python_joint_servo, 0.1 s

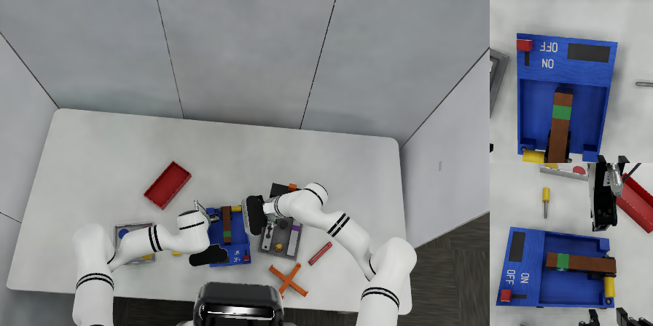R joints 53 97 -122 -76 -114 -69 123, 379 -28 110, 14 39 -91, 95 21 24, 26. L joints -51 -103 130 93 145 89 -84, 359 112 92, 31 3 -95, -21 98 -4, 19. Camera 53 -22 1323, 37 2 -93, 6 -100 0
right.servo_j([0.928, 1.695, -2.126, -1.330, -1.989, -1.199, 2.151])
right.gripper.move(0.026)
left.servo_j([-0.887, -1.804, 2.276, 1.619, 2.527, 1.554, -1.474])
left.gripper.move(0.019)

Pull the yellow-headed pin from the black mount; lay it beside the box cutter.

right.servo_j([0.932, 1.711, -2.119, -1.296, -1.991, -1.176, 2.150])
right.gripper.move(0.025)
left.servo_j([-0.895, -1.820, 2.286, 1.611, 2.548, 1.560, -1.467])
left.gripper.move(0.018)
